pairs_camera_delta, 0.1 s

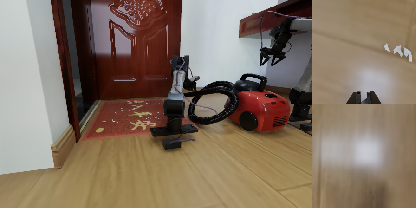R 736 -265 998, -11 75 65, 97 -7 24, 90. L 312 -105 1206, 68 54 51, 50 18 -85, 4. Camera 306, 0 -97 -24

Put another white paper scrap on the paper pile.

R: position x=+0 y=+0 z=+0 | L: position x=+35 y=+14 z=+8 rotation rx=+2.7 ry=+3.5 rz=-2.3 grip=-2
